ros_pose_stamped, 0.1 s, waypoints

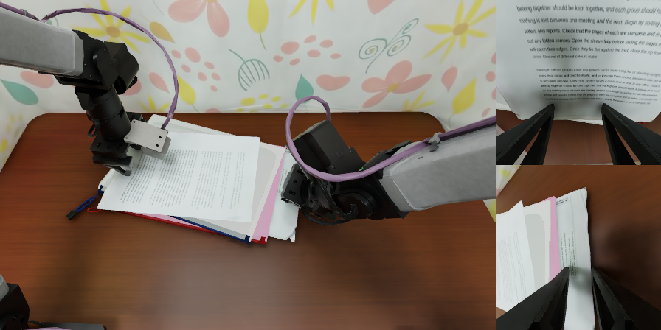R 280 -80 20, 47 23 -85, -23 -90 -37, 31. L 348 266 25, 0 1 -100, -100 6 0, 63. Camera -13 8 520, 58 2 -81, 3 -100 0
right_pose: {position: {x: 0.2801, y: -0.0798, z: 0.0200}, orientation: {x: -0.949, y: 0.157, z: -0.223, w: 0.158}}
right_gripper: {position: 0.0307}
left_pose: {position: {x: 0.3476, y: 0.2658, z: 0.0253}, orientation: {x: -0.684, y: 0.729, z: 0.004, w: 0.006}}
left_gripper: {position: 0.0633}

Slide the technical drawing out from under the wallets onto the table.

right_pose: {position: {x: 0.2818, y: -0.0683, z: 0.0301}, orientation: {x: -0.931, y: 0.193, z: -0.218, w: 0.219}}
right_gripper: {position: 0.0312}
left_pose: {position: {x: 0.3437, y: 0.2666, z: 0.0158}, orientation: {x: -0.683, y: 0.731, z: 0.006, w: -0.001}}
left_gripper: {position: 0.0630}
